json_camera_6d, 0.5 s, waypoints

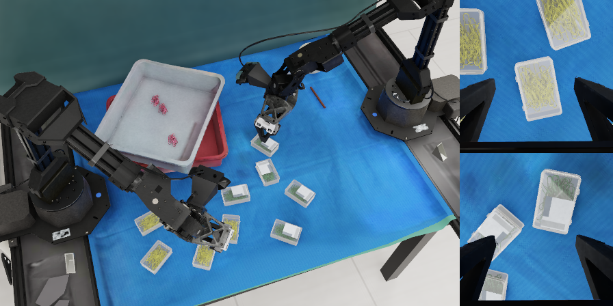R 102 -63 1188, -20 61 77, 47 -63 62, 67. L -57 178 1041, 20 30 94, 90 32 -29, 67. Camera 1039, 1 -57 -82
{"right": {"position": [0.102, -0.063, 1.188], "rotation": [-0.861, -0.483, 0.158, 0.467, -0.629, 0.621], "gripper": 0.067}, "left": {"position": [-0.057, 0.178, 1.041], "rotation": [0.381, -0.902, 0.205, 0.904, 0.316, -0.289], "gripper": 0.067}}

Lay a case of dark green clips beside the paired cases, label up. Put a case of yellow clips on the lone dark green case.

{"right": {"position": [0.098, -0.053, 1.213], "rotation": [-0.788, -0.511, 0.344, 0.616, -0.646, 0.451], "gripper": 0.067}, "left": {"position": [-0.059, 0.212, 1.035], "rotation": [0.209, -0.978, -0.001, 0.969, 0.208, -0.137], "gripper": 0.067}}
